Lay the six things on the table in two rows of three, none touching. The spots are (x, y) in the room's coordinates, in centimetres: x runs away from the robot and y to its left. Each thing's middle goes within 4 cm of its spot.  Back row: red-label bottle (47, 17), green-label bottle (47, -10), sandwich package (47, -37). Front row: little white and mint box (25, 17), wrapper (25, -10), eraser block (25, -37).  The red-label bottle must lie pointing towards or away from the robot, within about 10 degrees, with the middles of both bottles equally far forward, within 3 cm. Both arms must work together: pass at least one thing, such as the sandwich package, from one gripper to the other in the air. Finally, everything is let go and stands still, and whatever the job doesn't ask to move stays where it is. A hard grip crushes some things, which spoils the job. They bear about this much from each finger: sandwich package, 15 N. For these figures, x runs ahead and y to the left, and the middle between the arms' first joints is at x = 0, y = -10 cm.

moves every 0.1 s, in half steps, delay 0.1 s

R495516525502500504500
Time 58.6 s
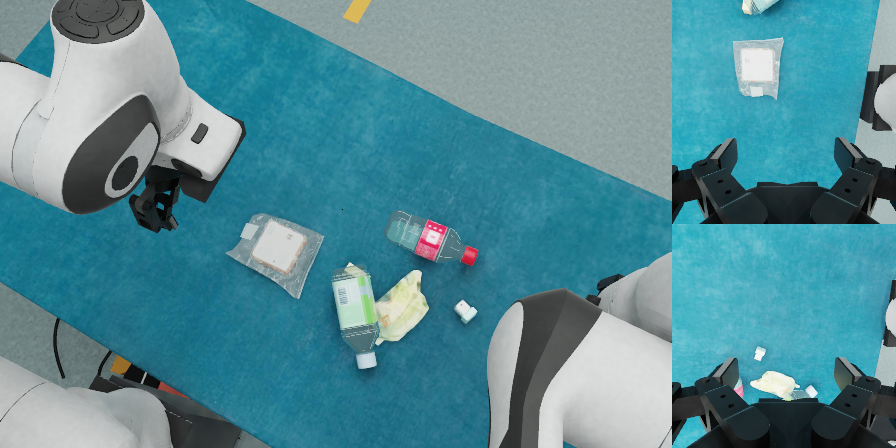C570 R566682278498600500456500410085e516596172 L451685327499600495459495409085e403596223

R486532549504498509500
R484542562505498511500
R477556576503498514500
R478562582503498516500
R478562587503496516500
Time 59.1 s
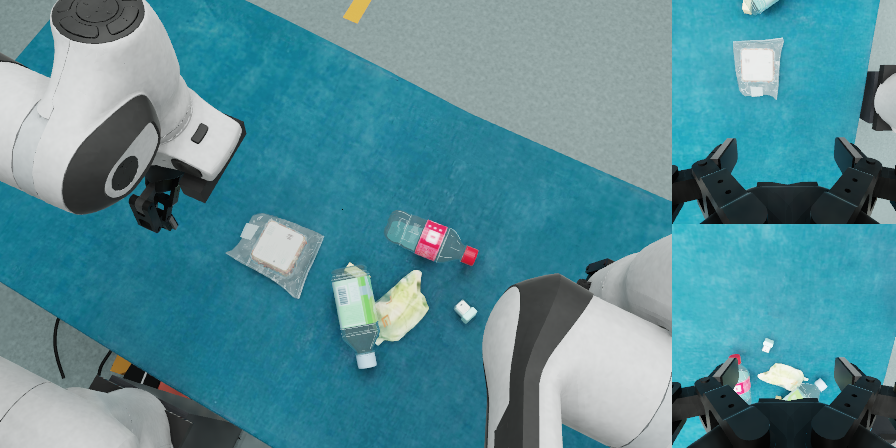C570 R563688286494600504456501410085e520593178 L451685327499600495459495409085e403596223

R480562590503496516500
R481562592503496516500
R482560589503496516500
R480562590503496516500
R480566590503496516500
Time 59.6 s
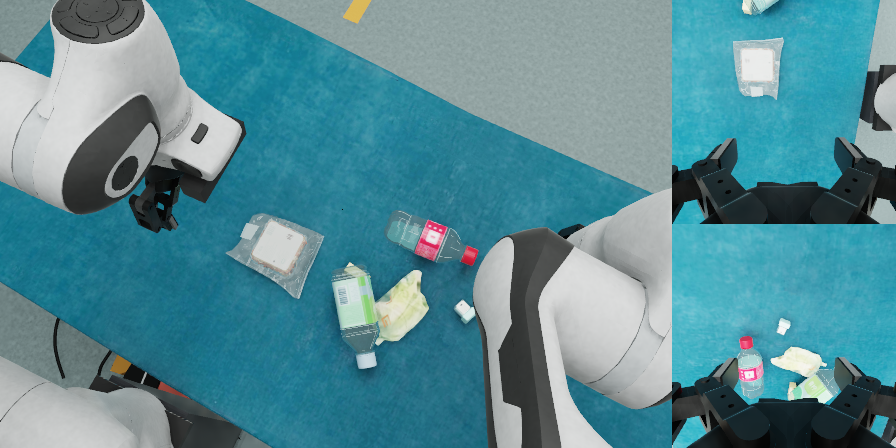C570 R559697301486599508457501410085e527589193 L451685327499600495459495409085e403596223

R481566588503496516500
R480570586503496516500
R479574584503496516500
R480574581505496515500
R478578578505496515500
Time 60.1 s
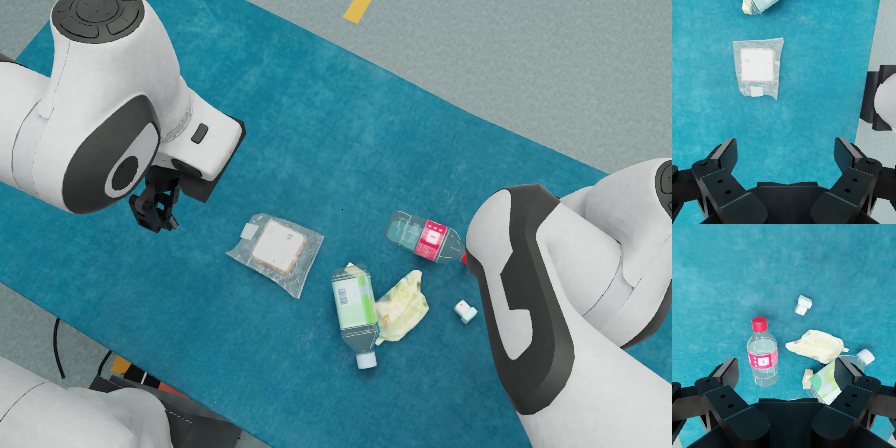C570 R554708314477597511458500409085e533589210 L451685327499600495459495409085e403596223

R476584574505496515500
R476584570505496515500
R475584562505494515500
R475580553507496514500
R477572543506496513500
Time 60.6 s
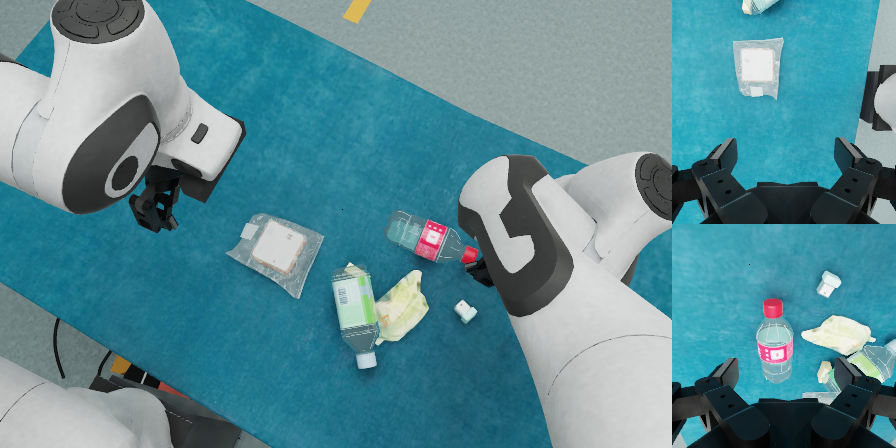C570 R550721324468594514459499409085e537592225 L451685327499600495459495409085e403596223

R480562537505496511500
R482552531504496507500
R486538527504498504500
R488532521
R488530517504498503500
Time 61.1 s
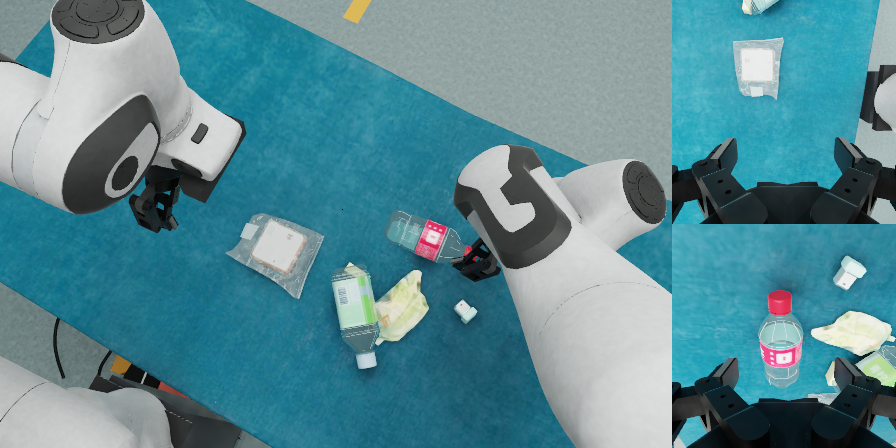C570 R547728328463592515460499408085e539595234 L451685327499600495459495409085e403596223

R489528514
R489530514
R489530514504498503500
R489532514
R493526512
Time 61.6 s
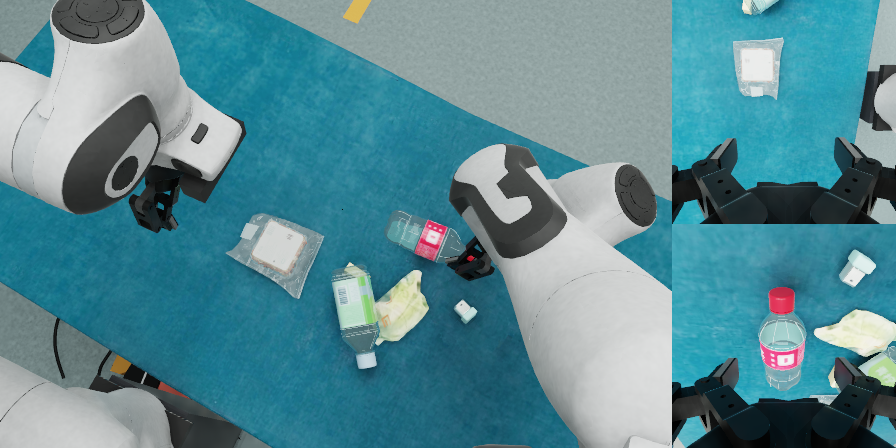C570 R545731328462591516460499408085e539596237 L451685327499600495459495409085e403596223

R496522511
R496516511
R498512510
R497512508
R497512508
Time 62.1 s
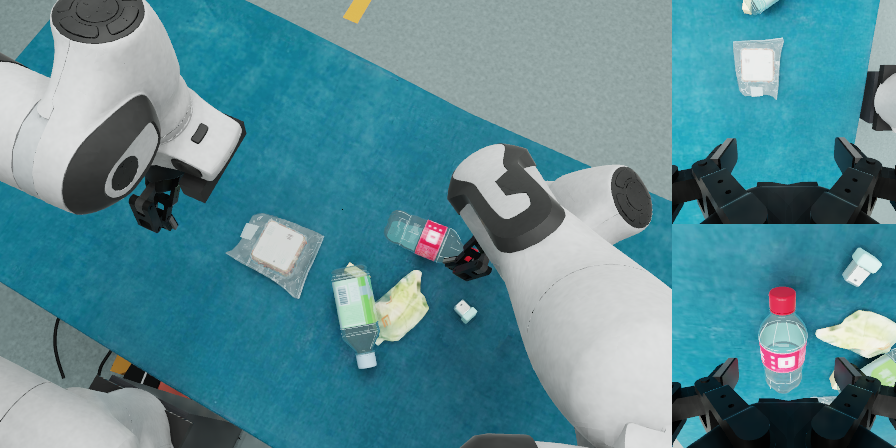C570 R545733329462591516460499408085e540597238 L451685327499600495459495409085e403596223

R496512506
R498510505
R500506504
hold
hold
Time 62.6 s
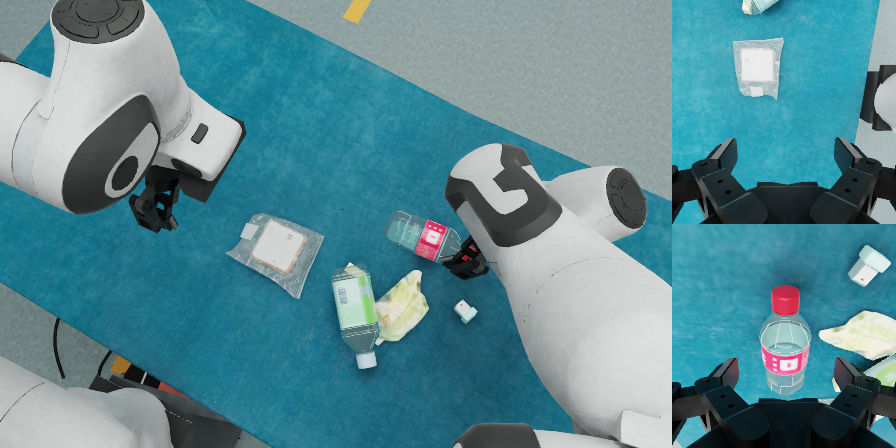C570 R545735330461591516461500408085e540598240 L451685327499600495459495409085e403596223

R502496499
R501496497
R501496497
R501496497
R501496497
R501496497
R501496497
R501496497
R501496497
R498496496
R498496496
R498498496
R498498496
R497500495
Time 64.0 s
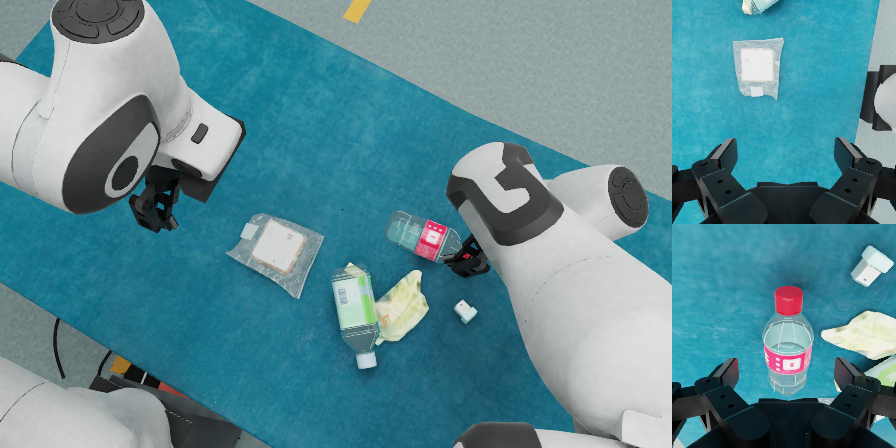C570 R545734330462591517461500408085e540598240 L451685327499600495459495409085e403596223

R497500495
R497500495
R485528501
R472554507
R468566511
R472578516
R477580520
R485572523
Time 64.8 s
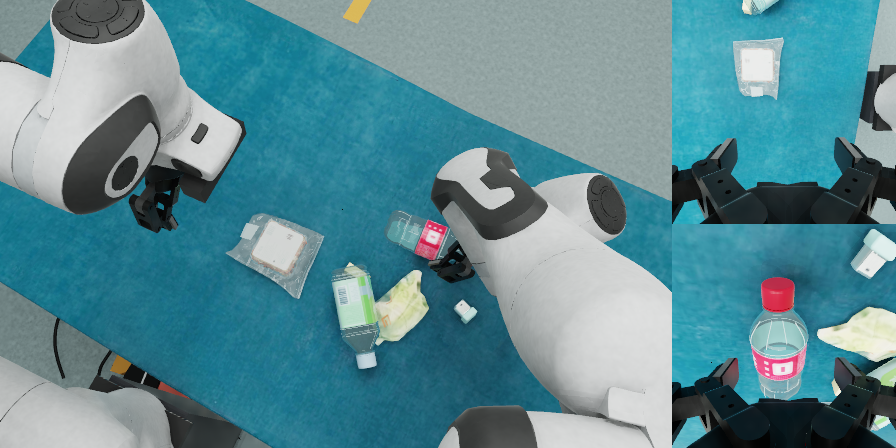C570 R539742329460590516461499408085e540600244 L451685327499600495459495409085e403596223

R486562527
R492550529
R494542528
R497532526
R501524524
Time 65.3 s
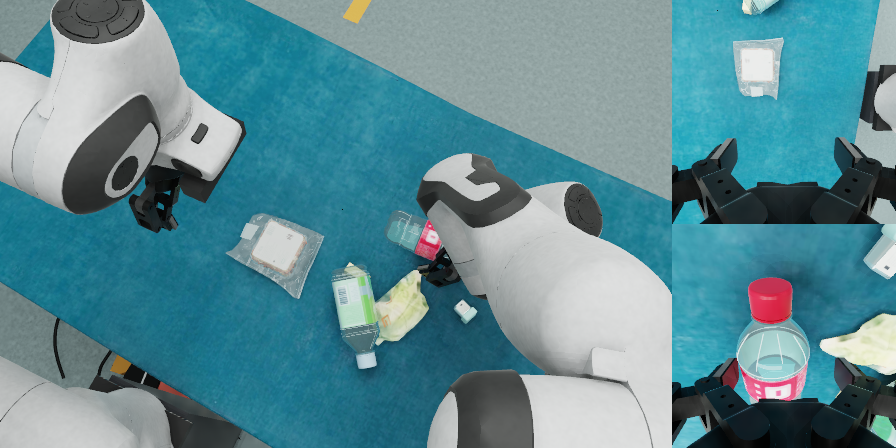C570 R537748330460591515461499408085e541603249 L451685327499600495459495409085e403596223

R502518521
R503516521
R503516521502500499460
R503518519502500499460
R502518517502500499460
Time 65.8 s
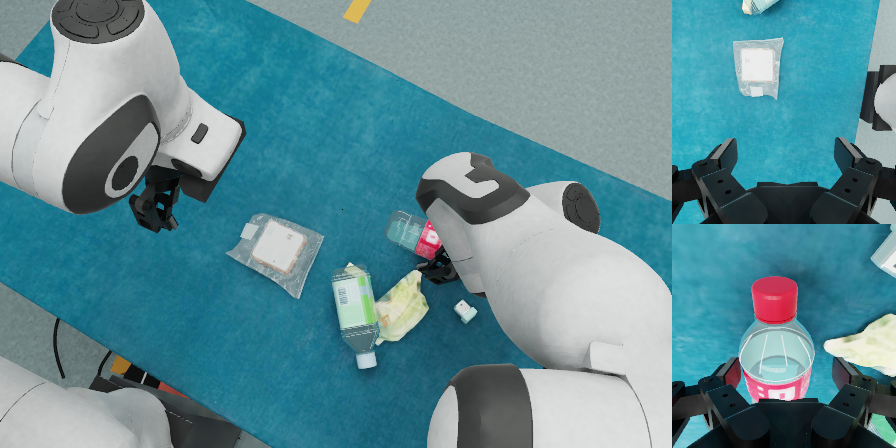C570 R537749332460590516461499408072e541604250 L451685327499600495459495409085e403596223

R502516513501500497470
R499510507499500498480
R498508501499500498483
R499494498499500498483
R501480497499500498483
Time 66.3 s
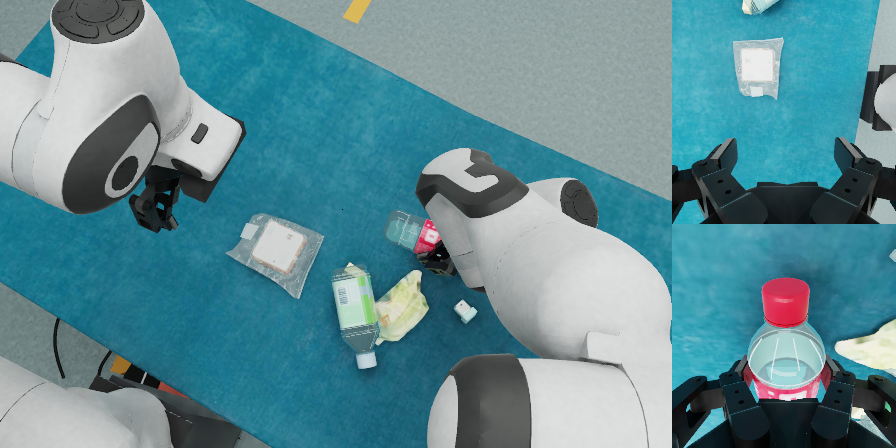C570 R537750333461590517461500408058e541605251 L451685327499600495459495409085e403596223

R501460497
R500440496
R504436494
R502436490
R501448484
R497462477495500503490
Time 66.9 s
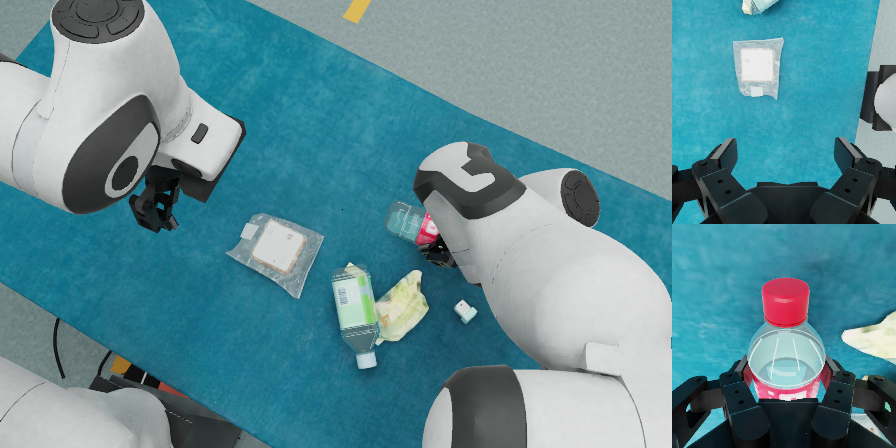C570 R537744336462591519461503408058e540604250 L451685327499600495459495409085e403596223

R498470474493500504490
R497476472493500504490
R497476472493500504490
R498476474493500504490
R499476476
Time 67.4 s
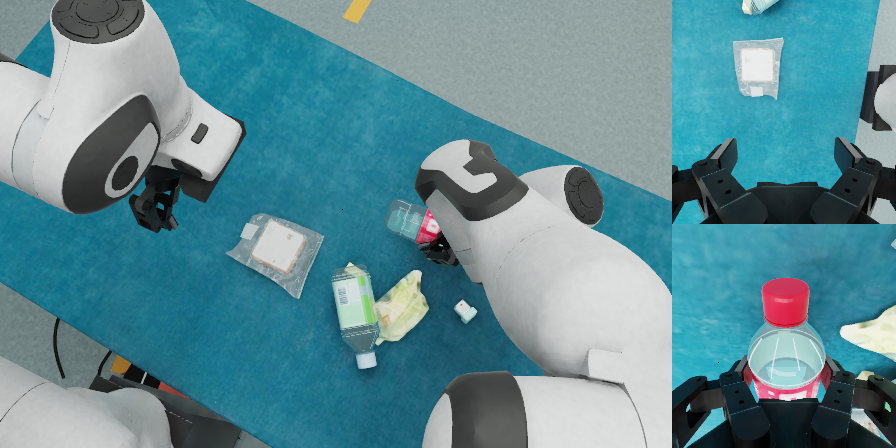C570 R537743335461591517462501408058e540602248 L451685327499600495459495409085e403596223

R498478483
R499486489
R497494495
hold
R499506503
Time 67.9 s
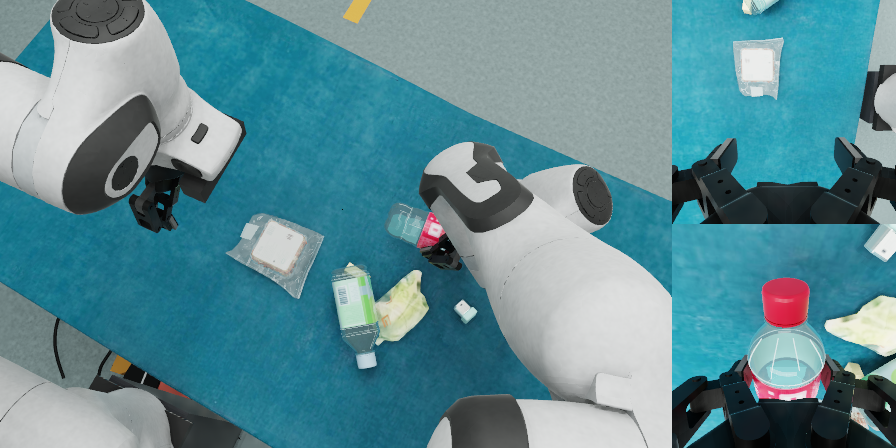C570 R537740332460590516462499408058e539600245 L451685327499600495459495409085e403596223

R502508504
R503506505
R503506505
R503506505
R503506505
R501506506
R501506506
R502504508
R502502508
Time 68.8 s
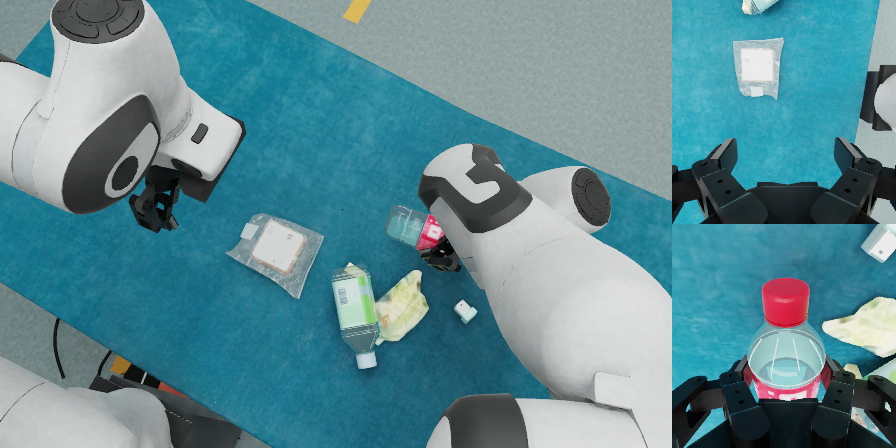C570 R537741332460590515462499408058e539601245 L451685327499600495459495409085e403596223

R502500508
R502500504
hold
hold
hold
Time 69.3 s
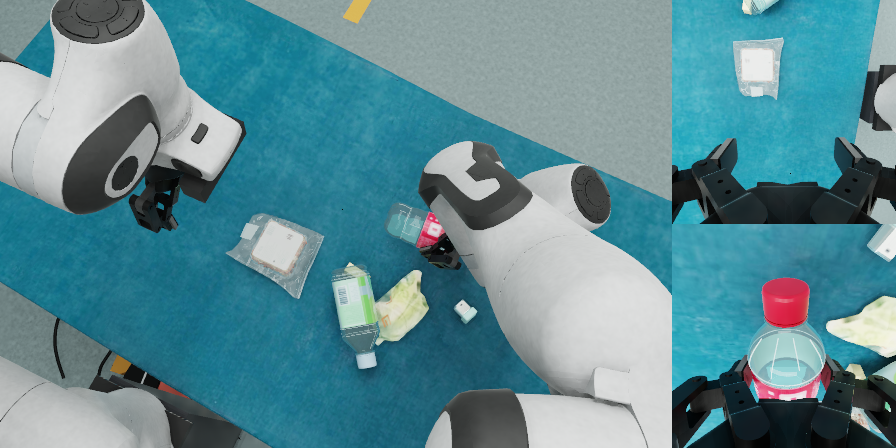C570 R537740333461591516462499408058e539600244 L452685327500600495459496409085e403595225

R494472496501502497490 L528506511497500495500
R486446494 L555510522496500488500
R480428492502506499490 L574514528495500485500
R461416479500506500490 L590520534492500484500
R442414464498506501490 L599526538489500483500
R431418451498506501490 L602528539489500483500
R426430445498506501490 L604534540489500483500
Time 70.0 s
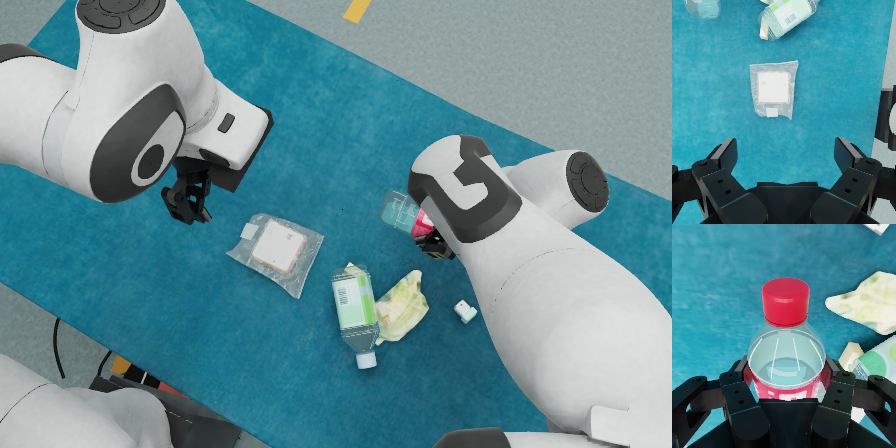C570 R532730334462591518460501409058e536597238 L465687331509599494458498409085e406593232

R427442442498506501490 L604538538488500481500
R431452442496506502490 L603540536488500481500
R453468454 L602546530488502479500
R473478464 L600552526489502478500
R489488474 L596554524489502478500
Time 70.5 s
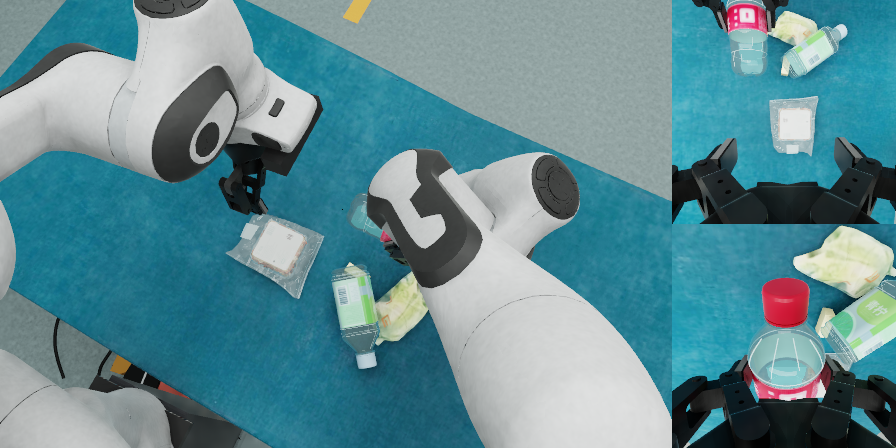C570 R521723329461590518459500409058e532593229 L482693335521597489458499409085e412589246

R497492477 L590564516488502477500
R497494481 L588570510488502477500
R497492481 L581574507490502476500
R498492483 L576580500493500481500
R498492487 L567580496495500485500
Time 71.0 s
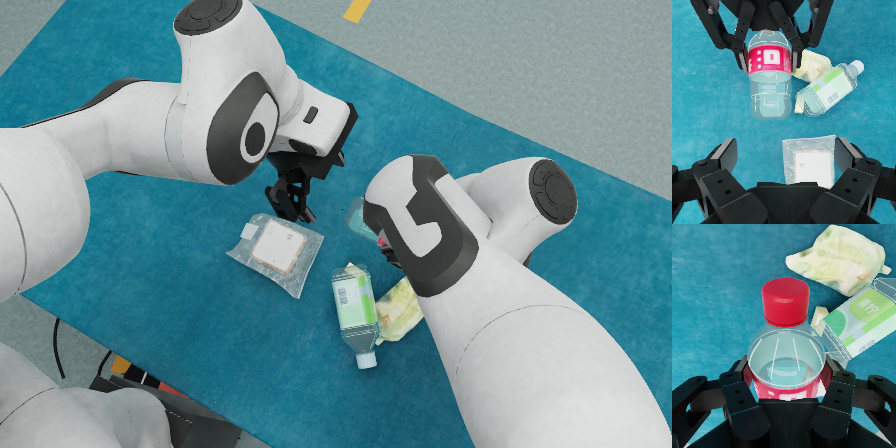C570 R521722327462591517457499410058e532592227 L497704335534593484457500410085e419588257

R498494492 L559576493496500491500
R498496496 L547564495496500493500
L540556496
L535546498
R502504504 L531540500
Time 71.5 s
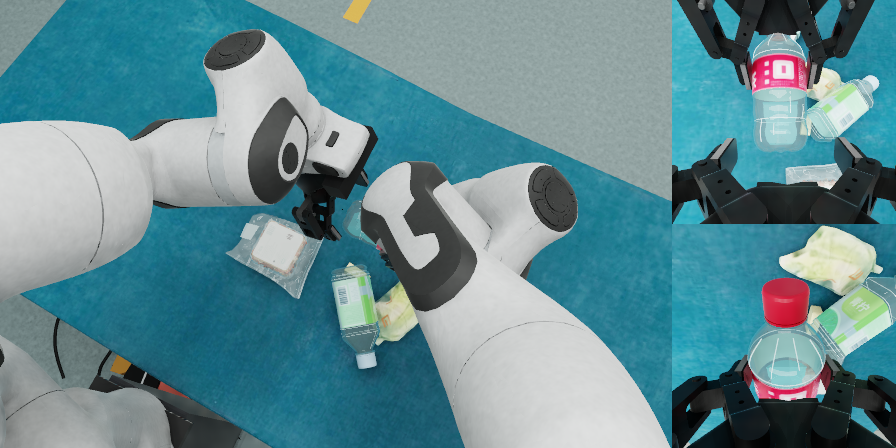C570 R520721326462591518457500410058e532591225 L504715332537591482457499410085e426589265

R502504504 L530534501
R502504504 L528530502
R502504504 L526528503
R500504504 L524526504
R500504504 L523526502
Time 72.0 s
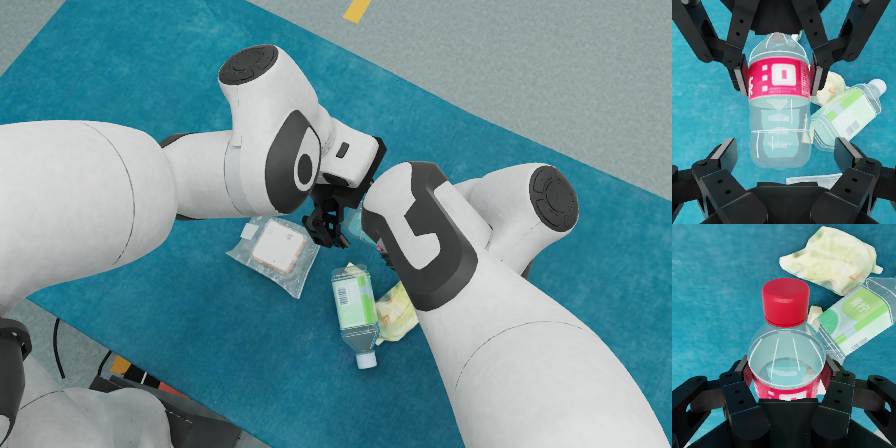C570 R520721326462591518457500410058e532591225 L506718331538591482457499410085e429590267

R500504504 L523526502
R500504504 L520522504
R500502504 L516518505
R500502504 L514514506
R501500506 L512512507
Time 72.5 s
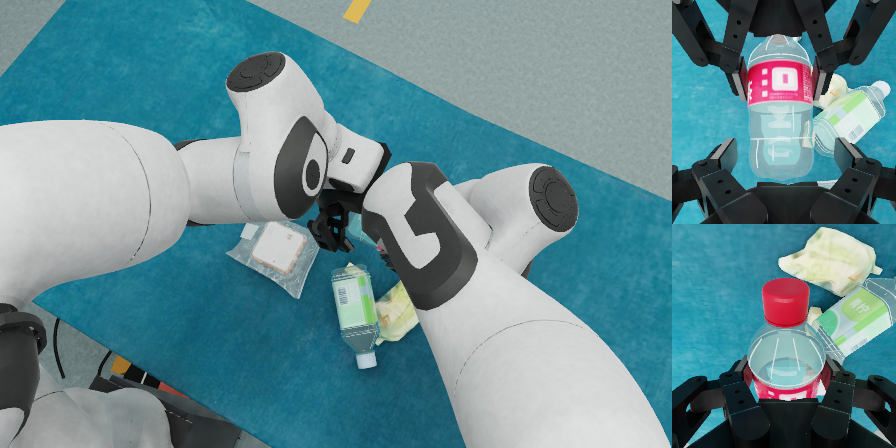C570 R520722326462591517457499410058e532591226 L508720331538591482457499410085e431591269

R501498506 L512510505
R500498504 L508508503500500500460
L505504502500500500460
L503502501500500500460
L500498500500500500468
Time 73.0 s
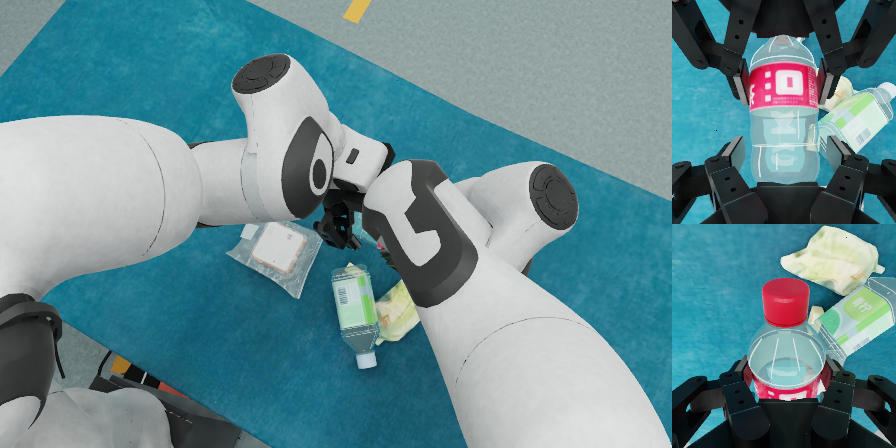C570 R520722326462591518457499410058e532592226 L510722331538591482457500410060e432591270

L497498499500500500477
L497498499500500500483
L497498499500500500484
L497498499500500500484
L497498499
hold
L497498499
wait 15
R500500500502500499527
R500502500502500499527
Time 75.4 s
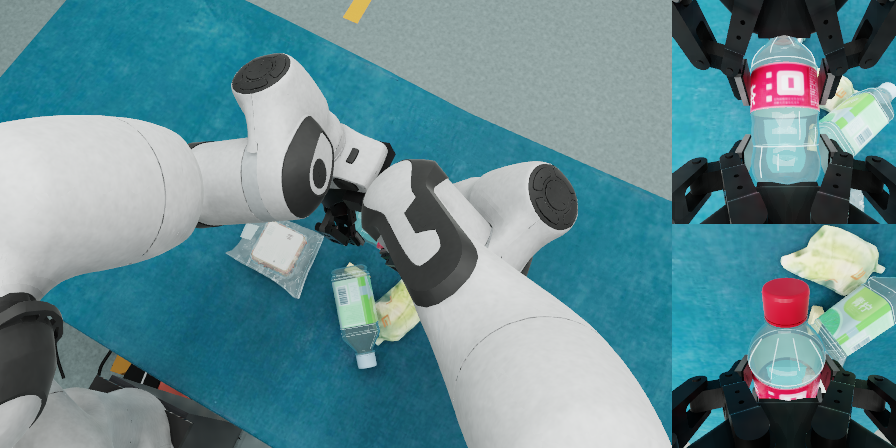C570 R520722326461591518457500410063e532592226 L509722332538591482457500410056e432591270

R500502500500500500527
R502502499499502498518
R514474493499502498508 L491502500
R526448489 L482504504
R532432484 L479502508
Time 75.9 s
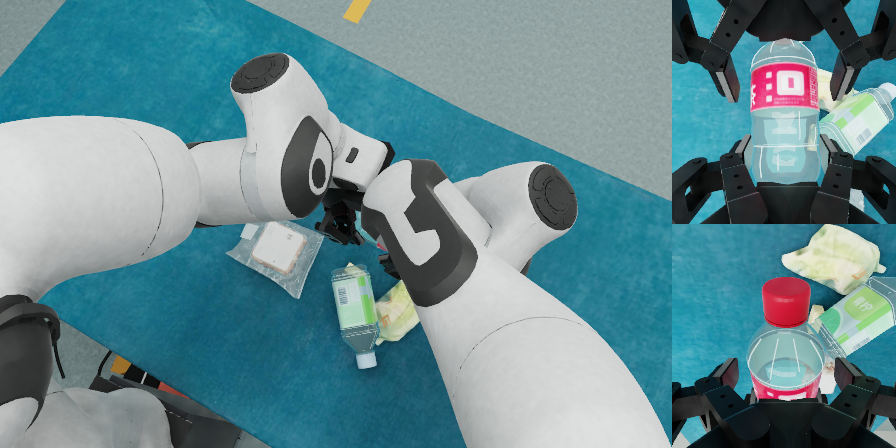C570 R520720327462590519458501409085e532591224 L509722332538591482457500410056e432591270

R536426478496502496500 L459502525500512500490
R535430472491504491500 L442502540500522500490
R530440470489504487500 L432502547498528501490
R509486473481506476500 L433504558498540501490
R494530479478506464500 L443504566496548502490
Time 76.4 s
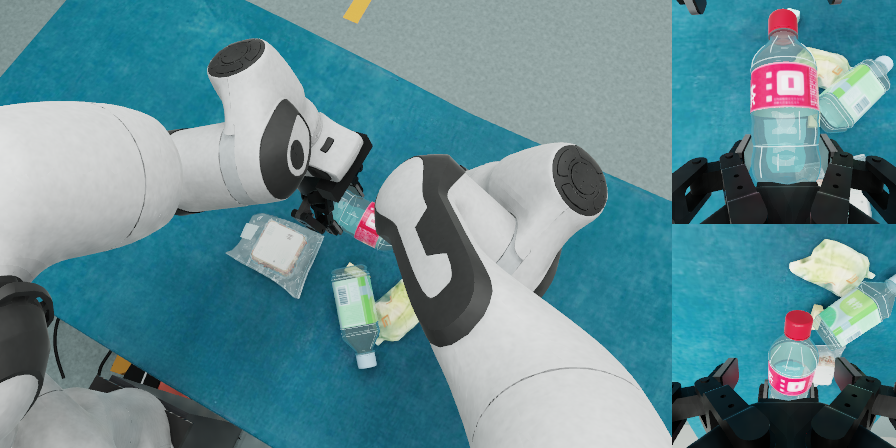C570 R525709326467593518459502409085e531590218 L499722337537591479448502415056e430591272

R477568485473506455500 L450508571496556502490
R468590494472506452500 L453516577497558504490
R469590504478508455500 L453522581496560504490
R474584515481508462500 L453526581496560504490
R486556522490508476500 L450528585496560504490
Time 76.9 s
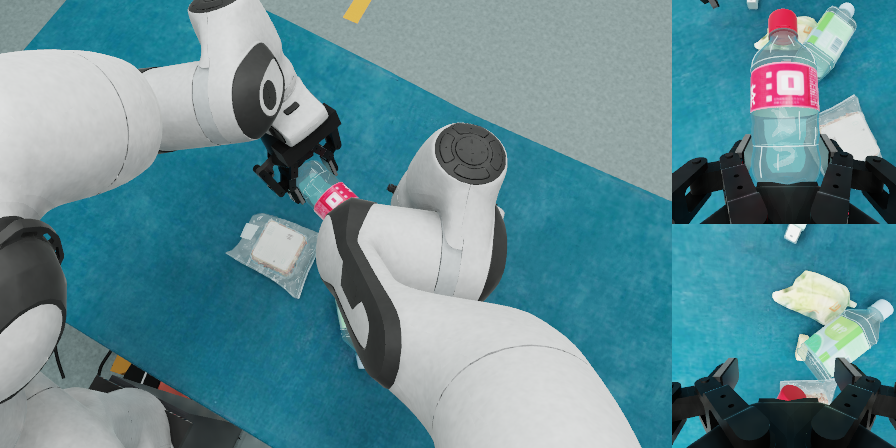C570 R520720321494600502459499409085e529591222 L488721348528591469422503437056e431593279

R496534524495508485500 L448530588496560504490
R504516522498506492500 L447532586494560505490
R507506519500506496500 L449534586494560505490
R507504514500506496500 L453540581495560507490
R506504513500506496500 L455544576496562506490
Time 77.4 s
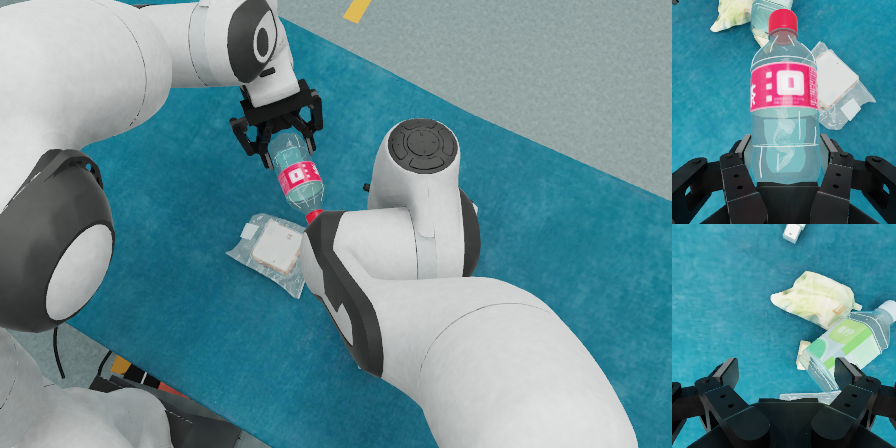C570 R519724323499600500458500409085e530592228 L477724362514591461404503473056e435599292

R507506510 L460550569496562506490
R505506506 L464552562494562505490
R504504503 L468556556494560505490
L472560552494560505490
L478566546496560506490
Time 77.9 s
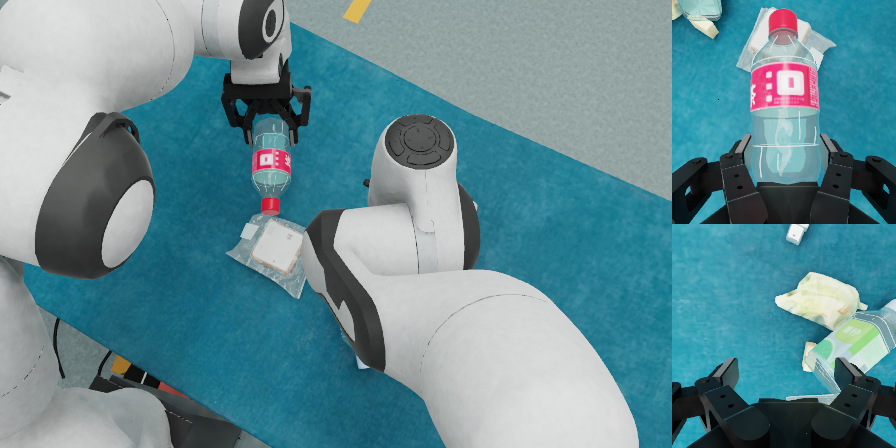C570 R520725324500600500456500410085e530593230 L470732370498591460400502509056e439606301

L484568539496560506490
L491570531496558506490
L495572527497556504490
L499570525497538504490
L503568525499524503490
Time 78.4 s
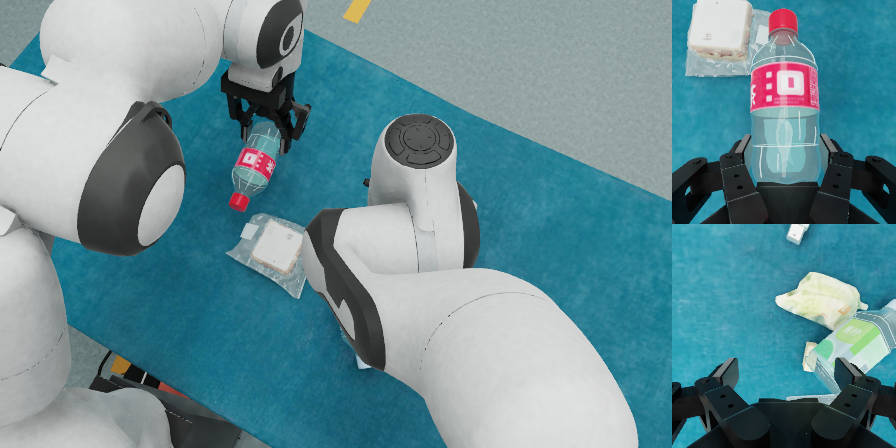C570 R519725324500600500456500410085e530593230 L467740371485590460408502538056e442611306

L503562525502512504490
L503556525504508503490
L505546524504506503490
L504538522
L504528522
